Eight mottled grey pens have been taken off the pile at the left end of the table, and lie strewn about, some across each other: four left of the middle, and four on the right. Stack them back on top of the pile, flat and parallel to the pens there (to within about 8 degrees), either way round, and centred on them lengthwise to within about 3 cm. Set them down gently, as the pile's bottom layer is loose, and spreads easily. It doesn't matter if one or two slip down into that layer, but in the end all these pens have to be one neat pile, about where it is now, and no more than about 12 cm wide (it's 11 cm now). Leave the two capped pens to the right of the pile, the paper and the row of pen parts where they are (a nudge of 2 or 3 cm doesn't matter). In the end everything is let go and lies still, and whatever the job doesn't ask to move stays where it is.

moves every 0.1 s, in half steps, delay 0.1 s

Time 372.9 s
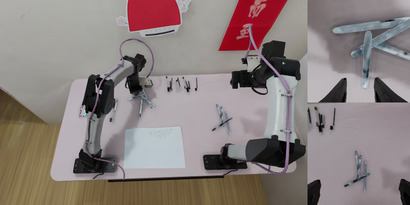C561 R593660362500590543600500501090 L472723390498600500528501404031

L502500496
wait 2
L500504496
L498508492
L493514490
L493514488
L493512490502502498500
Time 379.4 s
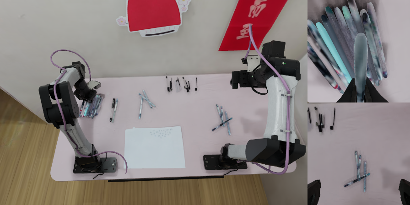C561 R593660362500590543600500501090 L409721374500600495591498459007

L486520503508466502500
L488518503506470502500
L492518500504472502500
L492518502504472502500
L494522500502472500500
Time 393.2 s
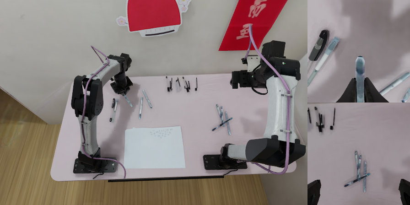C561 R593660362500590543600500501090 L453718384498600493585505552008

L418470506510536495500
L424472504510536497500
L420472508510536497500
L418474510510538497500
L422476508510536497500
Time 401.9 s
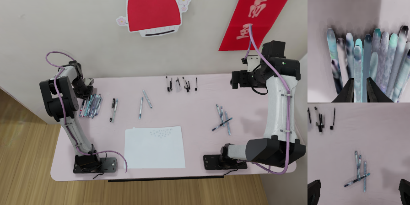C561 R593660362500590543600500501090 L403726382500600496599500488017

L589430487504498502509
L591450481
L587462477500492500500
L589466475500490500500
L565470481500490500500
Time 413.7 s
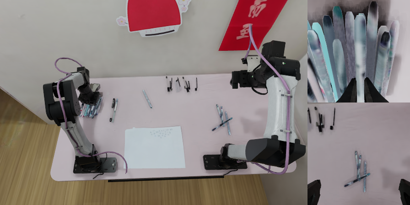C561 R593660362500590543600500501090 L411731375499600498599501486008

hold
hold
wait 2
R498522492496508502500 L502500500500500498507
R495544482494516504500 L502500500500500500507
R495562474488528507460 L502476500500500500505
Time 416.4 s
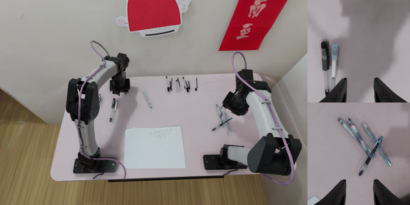C561 R588697348504599516580506441031 L456715382500600499599501510030

R499536488492522500500 L566492505498478502500
R499548482488526503500 L579494510500476502500
R501538484490520501500 L564494505500482502500
R501538484490522501500 L564500501498482502500
R499542484490526503500 L566502505498478502500
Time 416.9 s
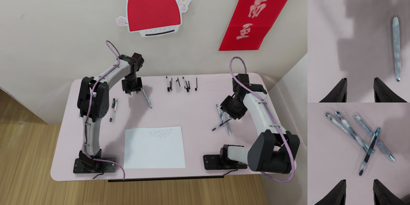C561 R588703346503599511572505431031 L471716384500600499598501518030

R497548480488526503500 L567504509498478502500
R497554480486528505500 L566514505498476502500
R497552482486528505500 L558516497498478502500
R495550484488528505500 L546516498498478502500
R497546486490524505500 L532516500500480502500
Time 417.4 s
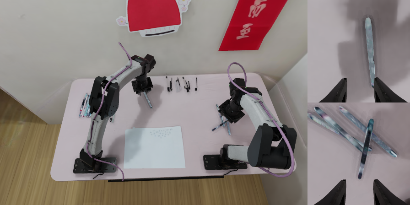C561 R587712343502600504561501421031 L483720386499600498596501528030

R497540488492520504500 L522516501500482502500
R497534488492516504500 L516514503502486502500
R497528488492514502500 L516510505504488500500
R499526488494512502500 L514510505504492500500
R499524488494510500500 L512512503504492500500
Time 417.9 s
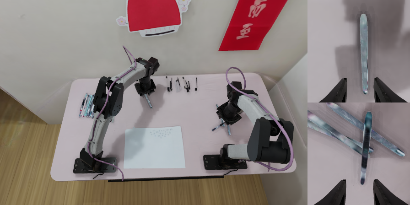C561 R586718343500600502553501415031 L486724385499600497593502535030

R501526486492508500500 L508518502502494502500
R501520488492508500500 L506516498
R501518486492506500500 L504514498
R501516486494504500500 L504512496
R501514484494504500500 L504508496
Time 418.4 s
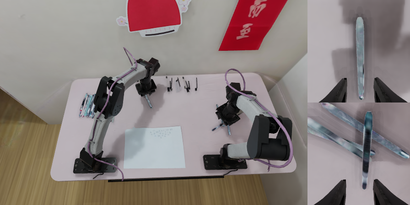C561 R586721344500600501550501414031 L487726386500600499593501538030

R501512484492502500500 L502508496
R501510484492502500500 L502506496
R501510484492502500500 L502506494
R501508484494502500500 L502506494
R501508484494502500500 L502504494
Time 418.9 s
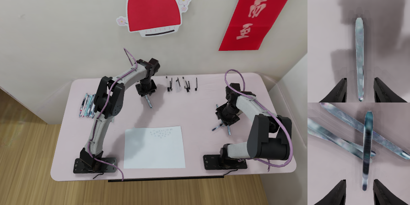C561 R586721344500600501550501414031 L487727386500600499593501538030

R501508482492502500500 L502502496
R501508482492502500500 L504502496
R501508484492502500500 L502502496
R501506484492502500500 L502502496
R501508484492502500500 L502502496
R501506484492502500500 L502502496
R501506484492502500500 L502502496
R503506484494502500500 L502502496
R503506484494502500500
R501506484492502500500
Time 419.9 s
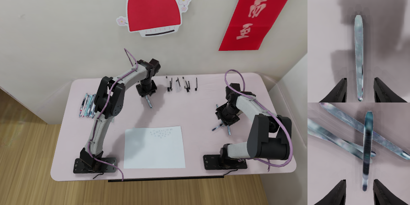C561 R586722344499600501550501413031 L488727386500600498593501538030

R501506484492502500500
R501506482492502500500
R501506482492502500500
R501506484492502498500
R501506482492502498500
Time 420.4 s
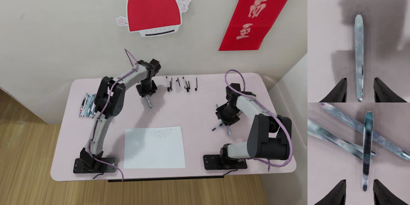C561 R586722344499600501550502413031 L488728386499600499592502538030

R501506482492502500500
R501506482492502500500
R501506484492502500500
R501506482492502500500
R501506484492502500500
R501506482492502500500
R501506484492502500500
R501506484492502498500
R501512482492502498500
R501518480492502500500
R503522478492502500500
R501524478492502500500
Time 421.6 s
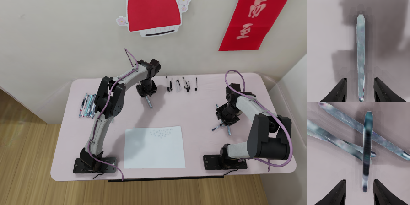C561 R586722343499600501549501413031 L487728386498600498592502538030

R503524480492502498500
R503522480492502498500
R503524482492502500500
R503524484494502498500
R501524484494502498500
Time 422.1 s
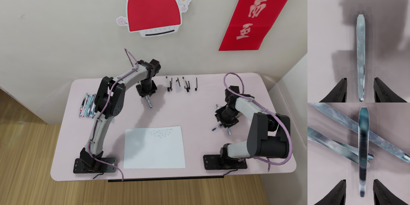C561 R586726342499600500549501413031 L487728386498600498592502538030

R501524486494502498500
R501524486494502498500
R503522486494502498500
R503522486494502498500
R503524486494502498500
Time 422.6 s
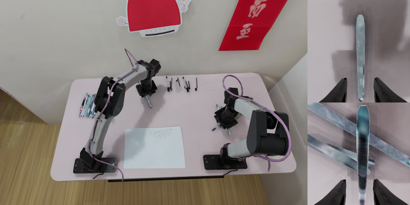C561 R586729342499600500549501413031 L487728386498600499592502538030

R501524484494500500500
R501524484494500500500
R501522486494500498500
R501522486494502498500
R501524484494502498500
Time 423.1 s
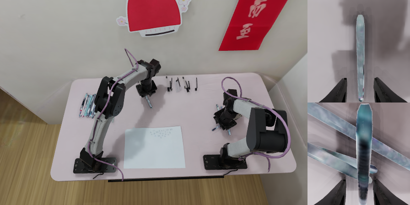C561 R586732342499600500549501413031 L487728386498600499592502538030

R500500500500500500500
hold
R500498500
R500496498
hold
R502504498 L500514500
R502512500 L502528498
R500512498 L502536498
R500512498 L500542496
R500512498 L500540496
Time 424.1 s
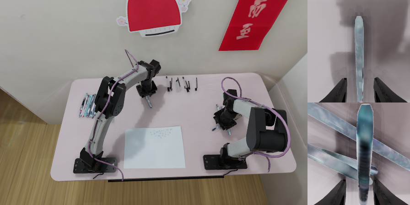C561 R586732342499600500549501413031 L487730386498600499592502538030

R502512498 L500536498
R502512498 L500532498500500498487
R502512498 L500530498500500498487
R500512498500500500477 L500526496498500500483
R500512498500500500477 L500520496498500500490
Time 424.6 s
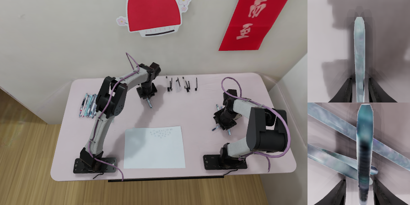C561 R587732342499600500549501413025 L488734386499600499592502538015

R500512500500500500488 L498516494
R500506498 L496516494
R500506498 L496516494
R500506498 L496516494
R500476498 L496488494
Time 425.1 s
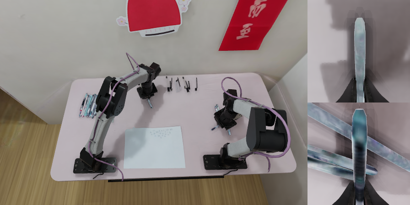C561 R587732342500600501549501413008 L488734386499600499592501538008

R500446498 L496460494
R484420503500492500500 L482432493498504500500
R470406502498484500500 L468412492498508500500
R444428495492478498500 L441416487500512500500
R427454488486476499500 L423412490502514498500
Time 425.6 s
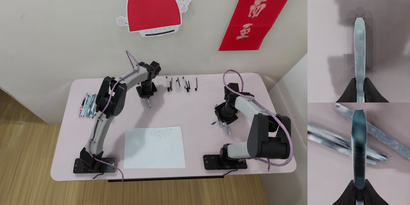C561 R584721347499600507553506416008 L486730385497600496593504536008

R421470488486478499500 L411418493506514496500
R423480492486482497500 L407438491504516498500
R424486500488484497500 L411454487502518498500
R424488504490484497500 L417462486504520498500
R448490501492492496500 L439466491506518498500
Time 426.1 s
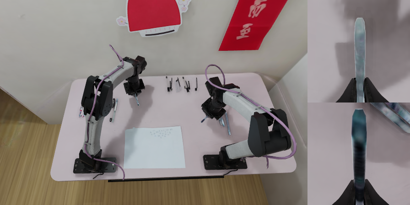C561 R566716350498600503569504428008 L469721383497600495595504530008

R446492503494492496500 L440464495508516496500
R440494505494488494500 L438464501510518495500
R424496510494484494500 L424468496510518495500
R444496507494488494500 L438468499510514495500
R448496507496490494500 L438470501510514495500
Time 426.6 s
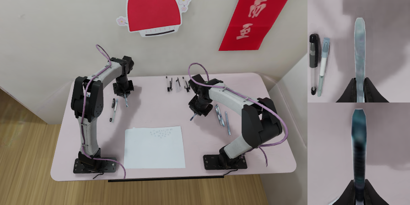C561 R551715353498600502577503436008 L456720381497600493597504523008

R444498507496486494500 L436472501510518495500
R429498512494482494500 L426474496510518495500
R446500507496486492500 L438474497510514497500
R448502507496486492500 L440474499512516497500
R444504505494486492500 L438476499512518497500
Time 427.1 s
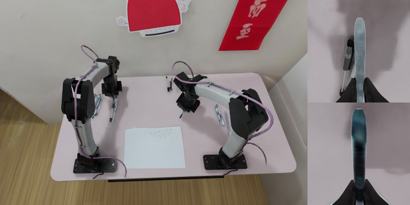C561 R537715357497600502584503445008 L442719379498600493598503517008

R431504512494482492500 L426480496510520497500
R448504507496486492500 L436478499510514497500
R450506505496484492500 L436480499510516497500
R448508503493482490500 L436482497510518497500
R432512510495478490500 L426484494510520497500
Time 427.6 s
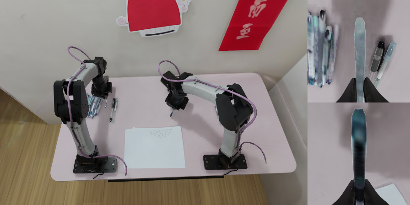C561 R524716361497600502589503454008 L429719378499600493599502510008

R450512505496482492500 L440484497512516499500
R454516502495480490500 L436488497512516499500
R452518504493476490500 L434492497512520499500
R444522507493474490500 L430494498512520499500
R448530503495470490500 L428502498510520499500
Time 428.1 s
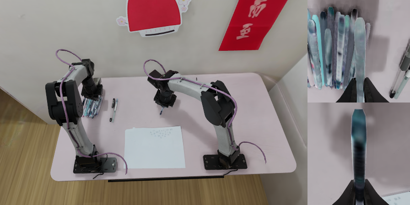C561 R509719366497600502594504465008 L416721376500600493600500503008

R464532496493470488500 L440506499510520499500
R472532495493472488500 L454510500510522499500
R484532495495476490500 L468520500508520500500
R494532492495478490500 L478524501506516500500
R499528490495482490500 L484524503506512500500
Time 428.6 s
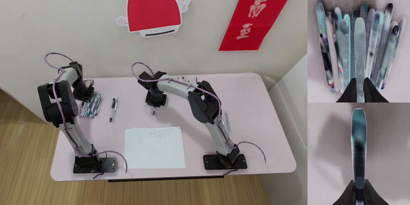C561 R500725368498600500598502479008 L406723375500600496600500494008

R498526494498486492500 L488522503504510500500
R498524494498488494500 L490520503504506500500
R500522496498488494500 L492520502504506500500
R500522496498490494500 L494520500
R502520494498492494500 L494516498
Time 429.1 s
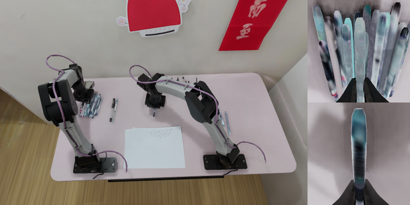C561 R499729367499600499599501485008 L404727376500600497599500489008

R502518494500494494500 L494512498
R502516494500494496500 L494510500
R506516492498494494500 L494510498
R507516490498494494500 L496508498
R511516487496496492500 L496506496
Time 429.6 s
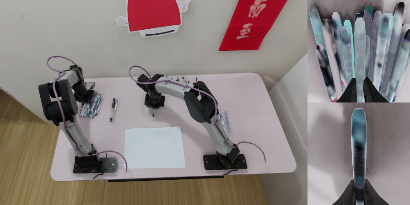C561 R498730368498600500599502487008 L404729376500600497599500488008

R511516487496496492500 L496504498
R511516487496496492500 L496504496
R511516487496496492500 L496504496
R511516485496496492500 L496504496
R513516485495496490500 L496504496
R513516485495496490500 L496504496
R513514485495496490500
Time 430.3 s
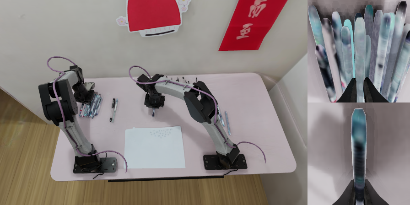C561 R498730368498600501599502487008 L404729376500600497599500488008

R513514485495496490500
R513516485495496490500 L500496504
R513516485495496490500 L500496502
R513514485495496490500 L500496502
R513514485495496490500 L500496500
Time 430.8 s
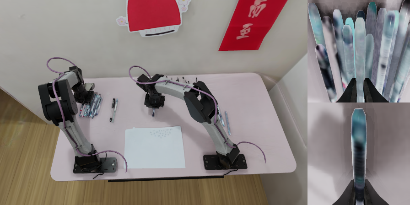C561 R498730368498600501599502487008 L403730375500600497599500488008

R513516485495496490500 L500496500
R513516485495496490500 L500496500
R513514485495496490500 L500496500
R513514485495496490500 L500496500
R513516485495496490500 L500496500
R513516485495496490500 L500496500
R513516485495496490500 L500496500
R513514485495496490500 L500496500
R513516485495496490500 L500496500
R513514487496496492500 L500496500
R513512487496498492500 L502496500
R513512489496498492500 L502496500
R513510489496498492500 L500496500
R513510489496498492500 L500496500
R513510489496498492507 L502496500500500500507
R513510489496498492507 L502496500500500500507
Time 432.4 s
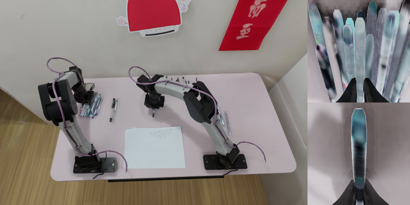C561 R498730368498600500599502488008 L403730375500600497599500488009

R513510489496498492505 L500496500500500500505
R511510489496498492500 L500496500
R510508491498498494500 L502496500
R508504496 L502496500
R508480496 L500472500
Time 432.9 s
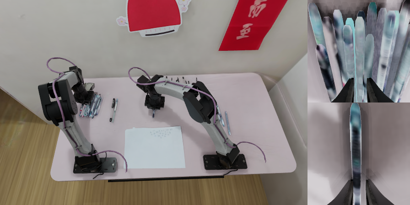C561 R498731367500600499599500488014 L403730375500600497599500488014

R506456496 L500448500
R524432491 L518422501
R534410490 L534404504
R559412485504498500516 L560418501504500502516
R577416482506498502516 L580442494500500500516
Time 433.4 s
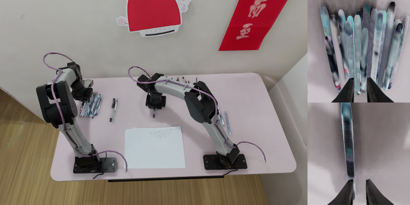C561 R501727365503600496599496490018 L405721376499600499599500488018

R587430481506498502509 L588462489496498500509
R587448485506498504500 L581476488496494498500
R583458488506498504500 L578480490498492500500
R580462490508498506500 L578480492500492500500
R556464499510498507500 L560484491500492500500
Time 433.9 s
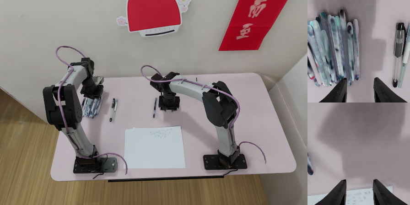C561 R519719358506600493599494491030 L421715375499600499599501485030

R556466499511498509500 L562488489498492500500
R562470497510496507500 L563490489498492500500
R576472490510496507500 L573490488498494500500
R558472497510498507500 L562490491
R556472497510496507500 L562490493500494500500
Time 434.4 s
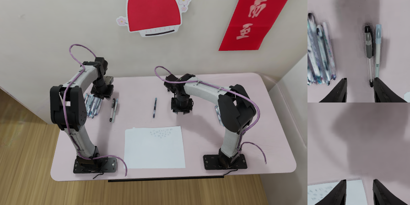C561 R534716353505600493599494491030 L435714374499600498599501485030

R562476497510496505500 L564488495500492500500
R577480488508496506500 L574488496500492500500
R562478493510498505500 L564488499
R560480493510496505500 L564490501502494500500
R564484493510494503500 L566496501500492500500
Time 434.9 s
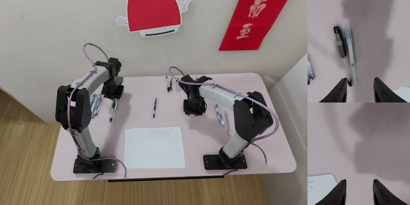C561 R548715349504600493600495492030 L448712373499600499599501485030

R579486486508494504500 L574500500498494500500
R564486493508496504500 L564502501498494500500
R562486491510494503500 L564508499496494502500
R567490486508494502500 L566512497496494502500
R581492480508494502500 L576510498496494502500
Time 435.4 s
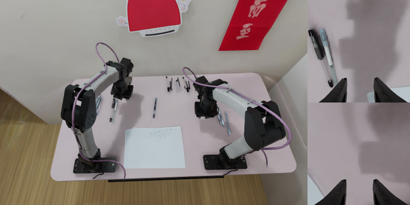C561 R561714346503600494600496493030 L460711372499600500599501485030

R563490489508494502500 L564510497496494500500
R563492487508492502500 L564512497496494500500
R567496484506490502500 L564514497496494502500
R581500478506492502500 L576516498496494502500
R561496485506492502500 L564514495496496502500
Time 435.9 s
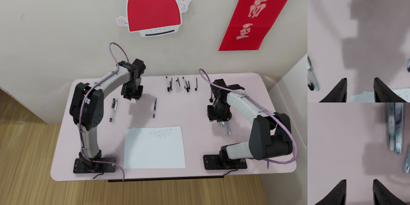C561 R576715341502600494600497492030 L472713372499600500599501486030

R561500487506490500500 L568518492496494502500
R565506485506488500500 L572522492496494502500
R571510482506490500500 L576526496496494502500
R565514487508490500500 L574534492496496502500
R556514495510488497500 L562538491496494502500
